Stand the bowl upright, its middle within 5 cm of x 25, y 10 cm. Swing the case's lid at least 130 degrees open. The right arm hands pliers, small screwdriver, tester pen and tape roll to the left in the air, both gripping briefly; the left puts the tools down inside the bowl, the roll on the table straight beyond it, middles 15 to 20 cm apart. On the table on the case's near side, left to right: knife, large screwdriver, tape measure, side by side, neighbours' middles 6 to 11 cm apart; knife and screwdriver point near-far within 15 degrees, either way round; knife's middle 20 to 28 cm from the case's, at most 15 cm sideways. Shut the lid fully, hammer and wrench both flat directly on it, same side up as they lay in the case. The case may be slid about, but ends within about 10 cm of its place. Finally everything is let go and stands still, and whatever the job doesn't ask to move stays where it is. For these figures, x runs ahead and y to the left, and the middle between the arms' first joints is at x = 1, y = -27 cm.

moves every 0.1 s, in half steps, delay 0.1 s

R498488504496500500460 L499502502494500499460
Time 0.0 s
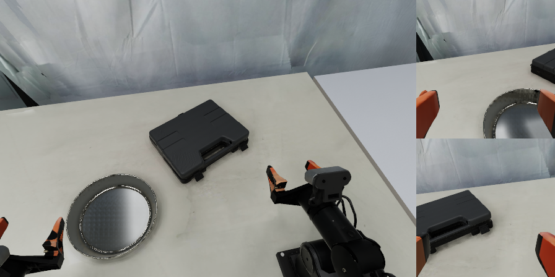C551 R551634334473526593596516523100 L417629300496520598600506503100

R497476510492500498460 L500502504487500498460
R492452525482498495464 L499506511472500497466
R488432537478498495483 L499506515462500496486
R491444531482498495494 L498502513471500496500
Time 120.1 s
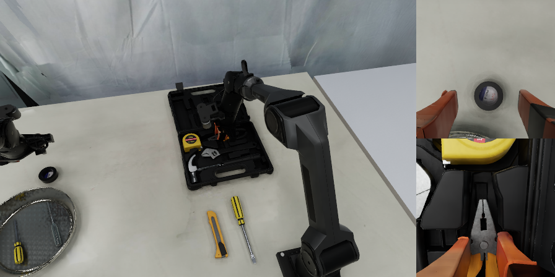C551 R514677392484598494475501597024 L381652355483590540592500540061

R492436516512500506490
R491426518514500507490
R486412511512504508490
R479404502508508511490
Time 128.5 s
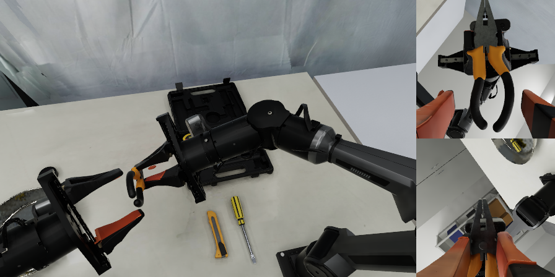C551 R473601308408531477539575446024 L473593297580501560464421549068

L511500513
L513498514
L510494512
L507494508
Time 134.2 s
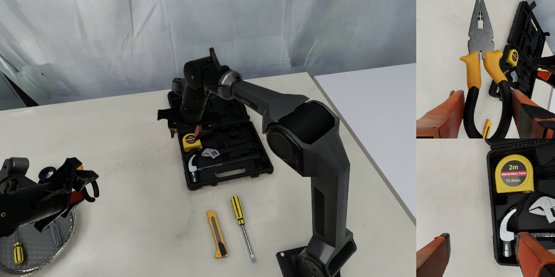C551 R487648369478598504597521514062 L437630320531568566553430547047

R532560573521486468500 L436530507494500533490
R529546558517488475500 L430534505492502534490
R523534543514490482500 L426542500486504536490
R518522532511492488500 L437538497487504529490
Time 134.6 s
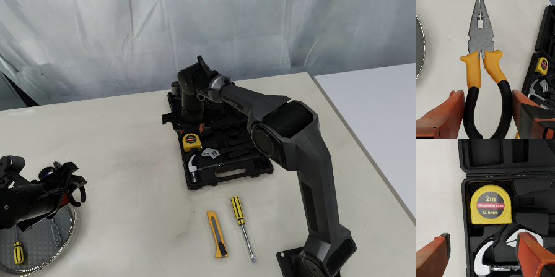C551 R491657378491599511598507520062 L427636320519577561565444551047

R513516523507494490500 L435540491484504530490
R511510517506496492500 L430542487484504530490
R511508514505496494500 L434540489485504528490
R512508511504496493500 L432542483482506527490
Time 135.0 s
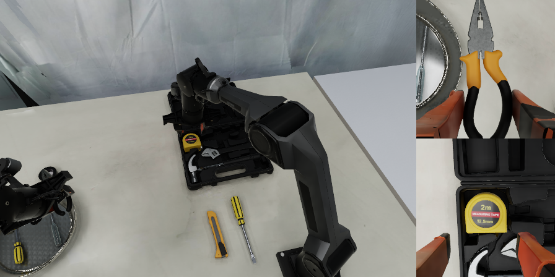C551 R491658380493599513597505522062 L417643318508586551574461555047

R511508510504496493500 L430544478479506527490
R511508510504496493500 L435540478482506527490
R510508507503496495500 L435544473480508526490
R506504505 L434546471479508523490
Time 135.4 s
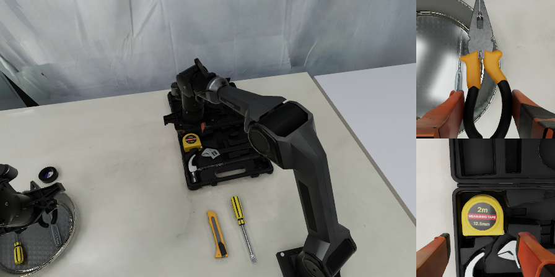C551 R492659381494599514597502523062 L407651313498592539580478556047

R503502504 L435542473480508521490
L439548475481508519490
L445554476484508519490
L460540486491506513490
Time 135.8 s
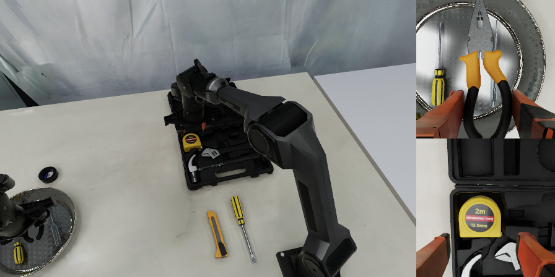C551 R492659382495599514597501524062 L398659307490596525584494555047

L477540497500504509490
L486542506504502506490
L491536509507500504490
L493532510507500504490
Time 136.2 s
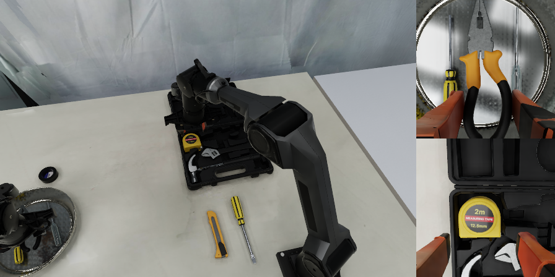C551 R492659382495599515597501524062 L395667305487597520585501552047

L495528511508500502490
L495528509506498501490
L497522510506498501490
L497518510506498501490
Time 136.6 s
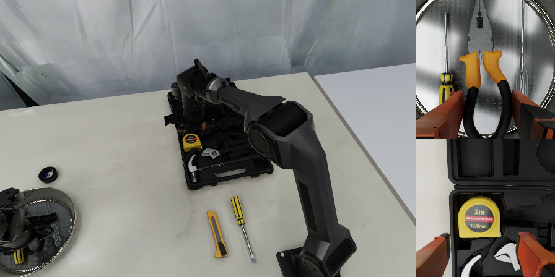C551 R492659382495599515597501524062 L395672305486597520585501552047

L498516508506500501490
L500516509507500499490
L501516507507500499490
L501512507507500499490
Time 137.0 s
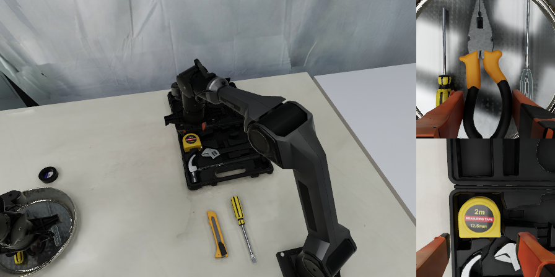C551 R492659382495599515597501524062 L394675305486597520585502552047

L501508507507500499490
L501504507
L501502507
L502500505
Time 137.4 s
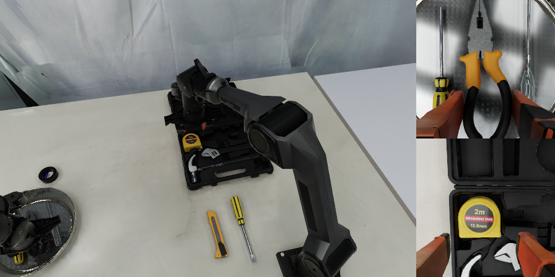C551 R492659382495599515597501524062 L394676305486597521586502552047

L502500505
L502500505
L501500503503498499514
L500500500500500500514
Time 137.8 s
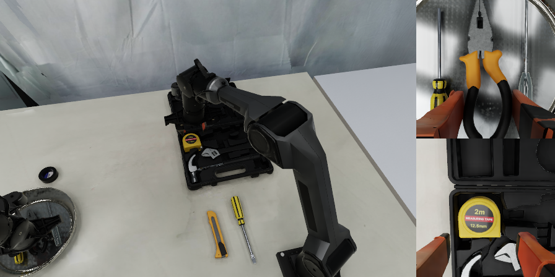C551 R492659382495599515597501524062 L394676306486596523585500552047

L500500500500500500512
hold
hold
hold
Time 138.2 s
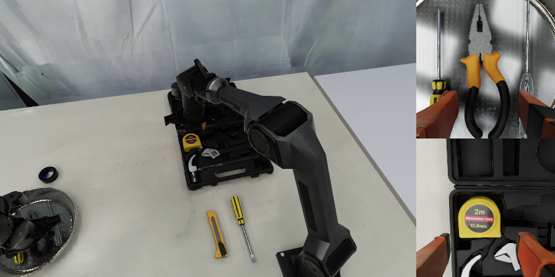C551 R492659382495599515597501524062 L394676306486596523585500552059

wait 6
R499512502 L500490500
R499522506498500499500 L498480499
R496546512496498495500 L498452499
R494562515494496495500 L497430501
R493554514 L499420502
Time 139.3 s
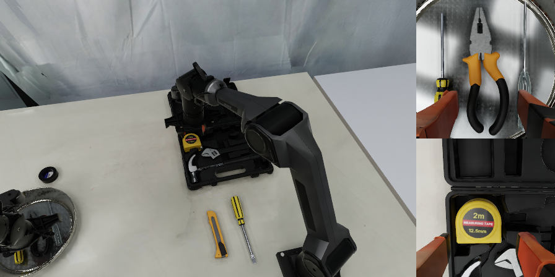C551 R492664383496599513597500524062 L394672306486596524586500551059

R495536511 L502426501
R495518509 L502438501
R496510507 L502450501
R497508505 L499458502
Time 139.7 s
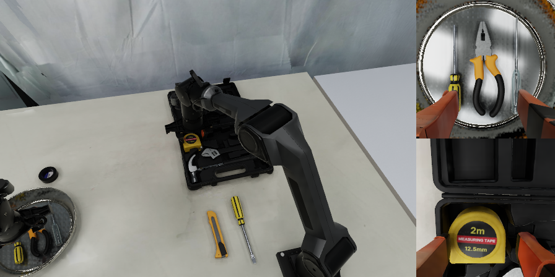C551 R492671384497599511597500526062 L394661306486596523586501552059

R499508502 L499464502
R500508500 L499468502
R500508500 L501472503
R501508498 L501474503
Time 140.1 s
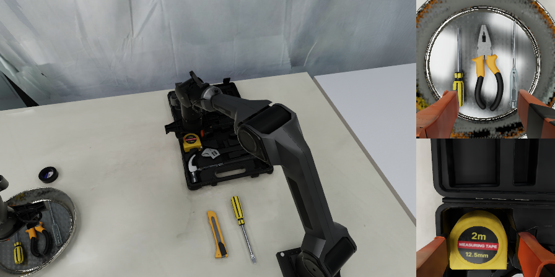C551 R491671385497599512597500526062 L394656306486596522586501552059

R501510498 L500474504
R502510496 L500476504
R504512497 L500482504
R504514497 L500486504
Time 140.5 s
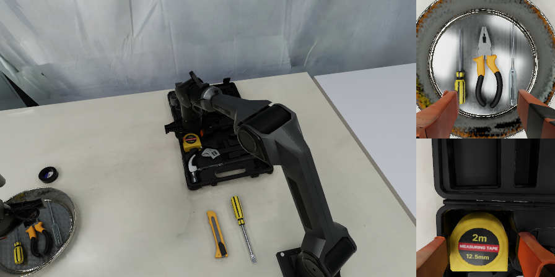C551 R491672385496599513597500526062 L394654306486597522586501552059

R502514496 L500488504
R505514496 L500490504
R505512494 L500490504
R505512494 L500490504
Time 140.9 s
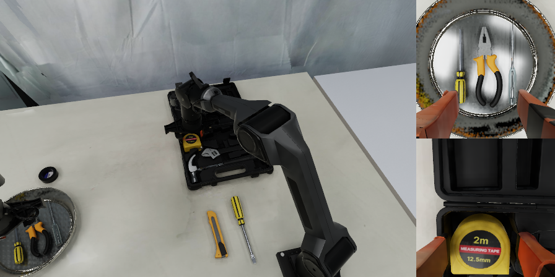C551 R491672385496599513597500526062 L394653306486597522586501552059

R505508496 L501492503
R504504497 L499496502
hold
hold
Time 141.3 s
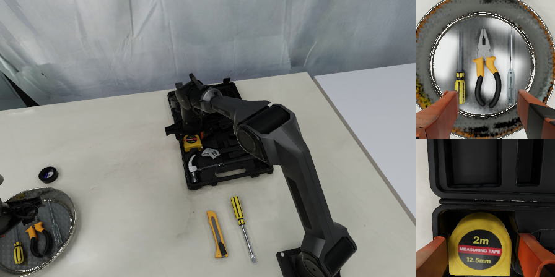C551 R491673385497599512597500526062 L394652306486596523585500552059

R501500498500502500460
R501500498500502500460
R504500497498500499460
R504500497499500497460
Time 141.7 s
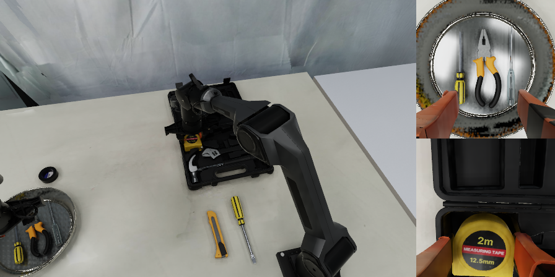C551 R491673385496599513597501526054 L394652306486596523585500552059

R504500497499500497460
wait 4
R500498500
R500494500
R499486502502500501490
R498478504503500504490
R497466505506500505490
R496452507508500506490
R493436510510500507490
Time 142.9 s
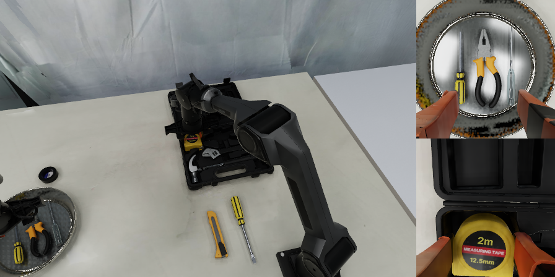C551 R491672385496599513597501525054 L394652306486596523585500552059

R492428512512500508490
R499416502511500510490
R509404491509500509490
R525416473507500508490
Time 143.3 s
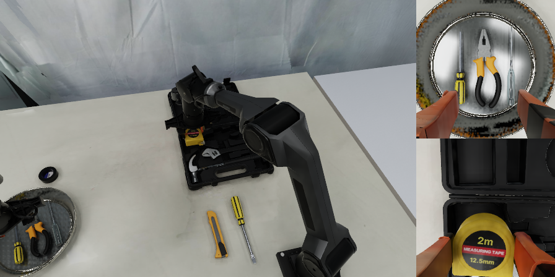C551 R492663384495599516597501525054 L394652306486596523585500552059

R541434456504500505490
R548452446
R530466464503500504490
R528468467504500506490
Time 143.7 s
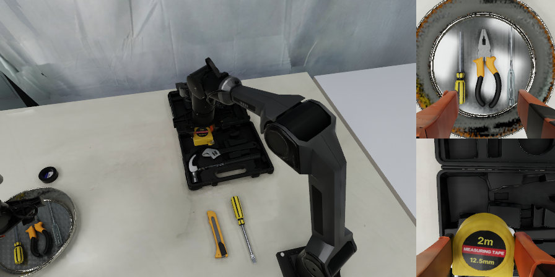C551 R500654376496599515597500524054 L394652306486596523585500552059

R533470463505500507490
R542470449504500505490
R527474465505498507490
R527478465505498507490
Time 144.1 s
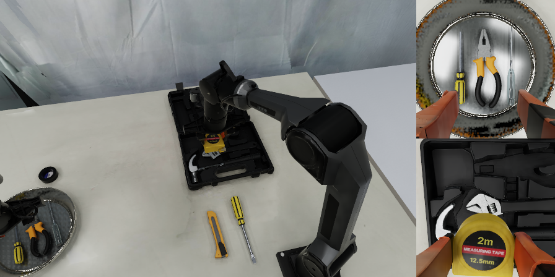C551 R508651367497599513597499524054 L394652306486596523585500552059

R532480460505500507490
R540482449505500507490
R525484464505500507490
R525490464505500507490
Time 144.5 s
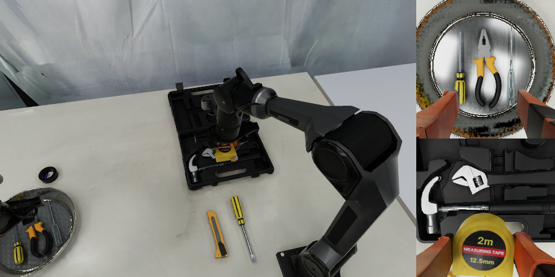C551 R516650358498599512597499523054 L394652306486596523585500552059

R530492459505500507490
R538496448505500507490
R526494462506500505490
R526498462506498505490
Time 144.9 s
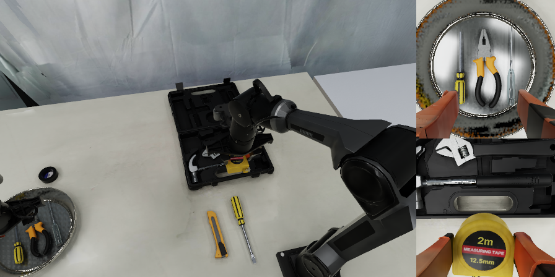C551 R524650349498599512597499523054 L394652306486596523585500552059

R528502458505500507490
R535508449505500507490
R525504464505500507490
R524508463505500507490
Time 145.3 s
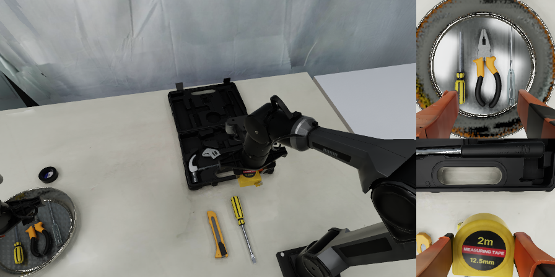C551 R531652340499599511597498522054 L394652306486596523585500552059

R526512459505500507490
R533518449504500506490
R523512464504500505490
R523516464506500505490
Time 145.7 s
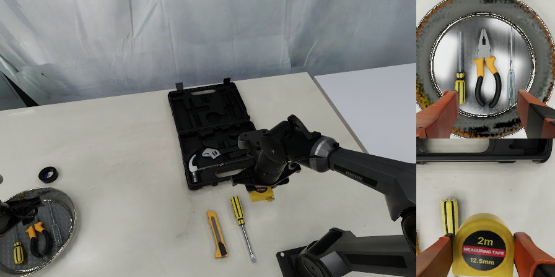C551 R538655331500599510598498522054 L394652306486596523585500552059

R525520461505500507490
R532528451504500506490
R519520467504500506490
R513528475505500507490
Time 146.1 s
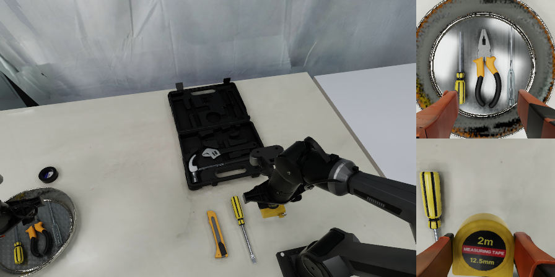C551 R545659322500600510598498522054 L394652306486596523585500552059

R506534483505500507490
R502532487505500507490
R494532499505500507490
R488528510507500508490
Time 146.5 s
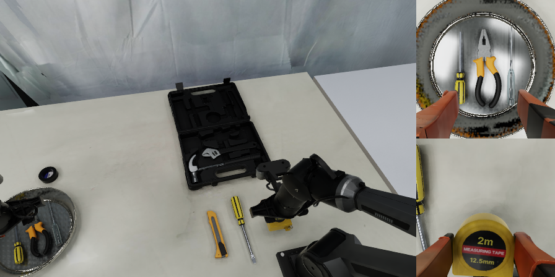C551 R548665317500600509598498522054 L394652306486596523585500552059

R486528513508500506490
R486524513506500505490
R487516511506500505490
R487512511504500505490
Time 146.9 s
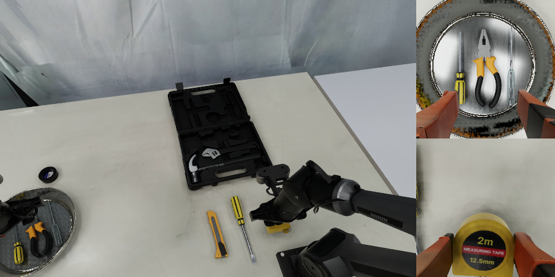C551 R548669317499599511598499522054 L394652306486596523585500552059

R487514511504500505490
R486516511504500505490
R486516509504500506490
R486512511504500506490
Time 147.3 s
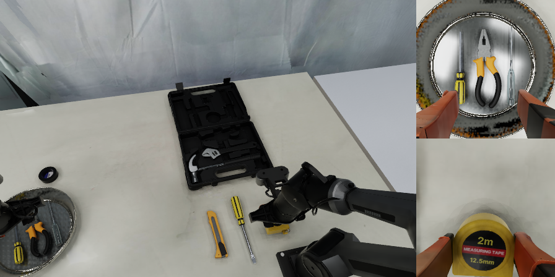C551 R549672317499599511598498522054 L394652306486596523585500552059

R486508509504498506490
R486506509504500505490
R488504510504500505490
R488500510504500505490
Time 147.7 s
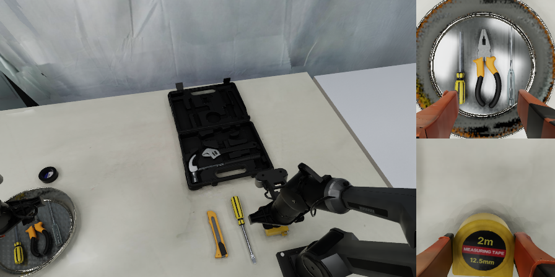C551 R549674317499599511598498522054 L394652306486596523585500552059

R488500510504500506490
R486500509
R486498509503500504516
R490498506503500504516
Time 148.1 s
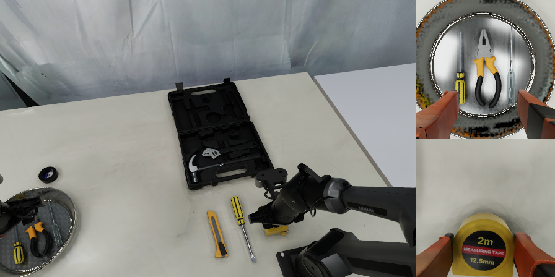C551 R548674317499599511598499522055 L394652306486596523585500552059

R493498505501500503513
R493498505
R494498504
R496498503
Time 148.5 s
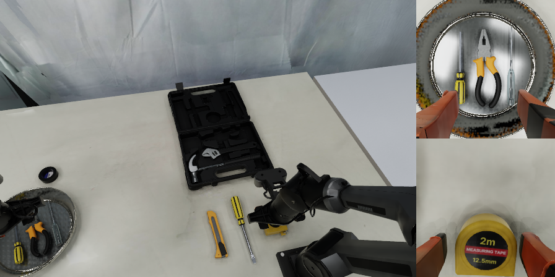C551 R548674318498599512598499522068 L394652306486596523585500552059

R498498504
hold
hold
hold
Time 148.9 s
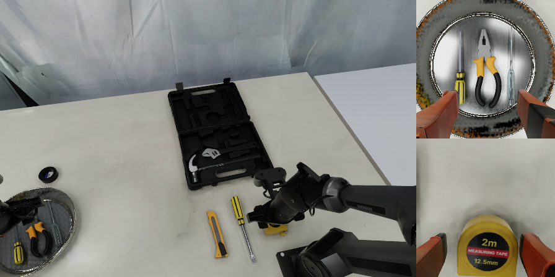C551 R547674318498599512598500522068 L394652306486596523585500552059

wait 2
R500486500
R500472500
R499448502500498500500
R499430502499494497500
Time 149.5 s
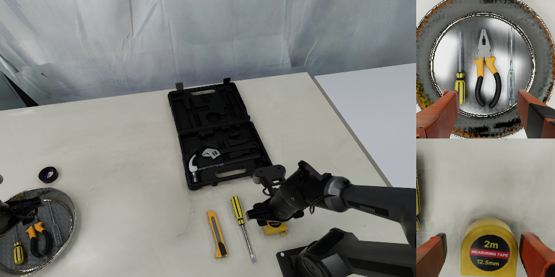C551 R546671319497599513597500523068 L394652306486596523585500552059

R487434516497480496467
R478446529494468495467
R472462542494456495480
R468470549494452495500
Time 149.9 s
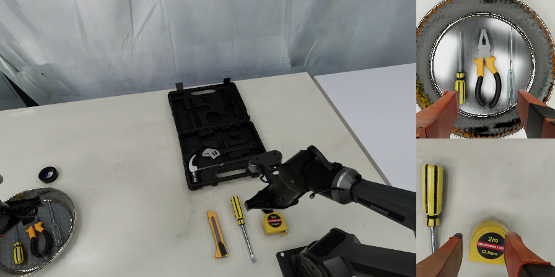C551 R543661324496599513594499534038 L394652306486596523585500552059

R470478550494450495500
R469480552493450496500
R471484552493450496500
R472486555493450496500
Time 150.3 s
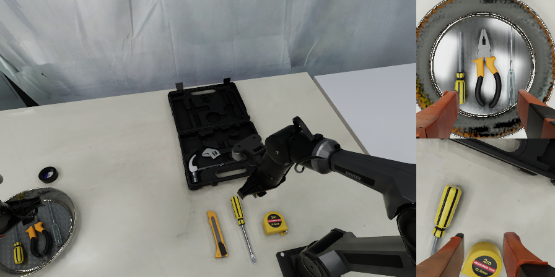C551 R537657333495600508581499559036 L394652306486596523585500552059

R472490555495450497500
R473492556496450500500
R473494556496450500500
R475496557495450502500
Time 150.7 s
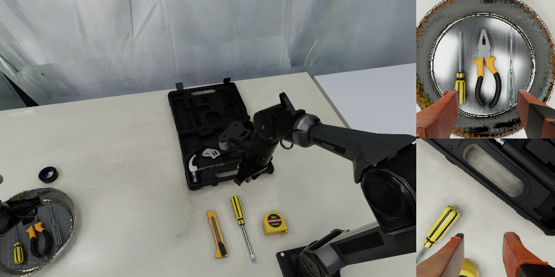C551 R532656344493600505561500579036 L394652306486596523585500552059

R478500556495452502500
R478502556496450503500
R478504556498450504500
R480506557498450504500
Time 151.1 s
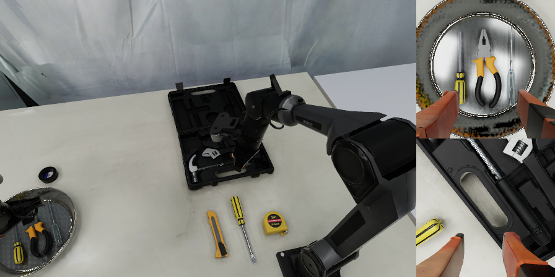C551 R527656355491600501536502593036 L394652306486596523585500552059

R481508558498450504500
R482510556500450504500
R487512552500454504500
R489510544500460504500
